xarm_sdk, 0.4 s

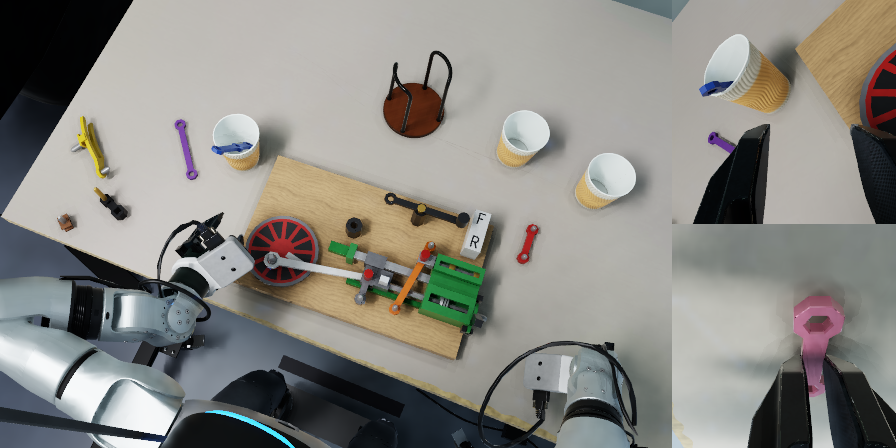R 285 -358 14, 9 -33 -94, 97 24 1, 9. L 251 207 111, 89 6 -45, -26 -75 -61, 39. Camera 61 -52 944, 30 14 -94, 43 -90 0
right.set_servo_cartesian([285.0, -357.7, 14.1, 179.4, 20.3, 103.5])
right.set_gripper_position(92)
left.set_servo_cartesian([250.6, 206.7, 110.7, -126.4, -40.5, -60.5])
left.set_gripper_position(408)

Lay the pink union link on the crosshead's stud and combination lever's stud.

right.set_servo_cartesian([285.2, -357.7, 14.1, 179.4, 20.2, 103.5])
right.set_gripper_position(0)
left.set_servo_cartesian([239.9, 243.5, 113.2, -136.8, -51.6, -24.2])
left.set_gripper_position(422)
